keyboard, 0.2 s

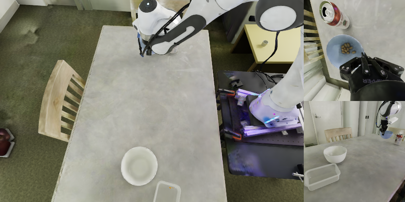R -14 741 697, 2 97 24, -6 24 -97, 4. Camera 852, 0 89 46, 100 0 0

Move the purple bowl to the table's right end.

> a2 f6 w23 x4
